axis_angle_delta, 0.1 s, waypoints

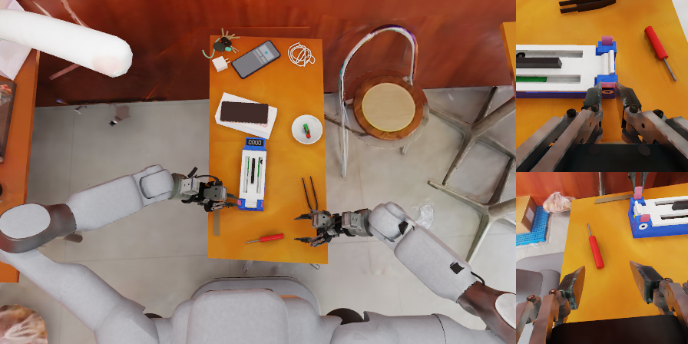R 278 -150 82, 2 75 -67, 100 -3 0, 59. L 368 36 65, -5 -72 -69, -100 7 0, 16. Camera 118 -30 1391, 25 0 -97, -1 -100 0

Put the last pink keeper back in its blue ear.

right position: 0.1 0.0 0.1; rotation: 0.47 -0.36 -0.80 0.2; gripper: 6.0
left position: -0.2 -0.1 0.0; rotation: 1.00 -0.07 -0.03 11.8; gripper: 0.0
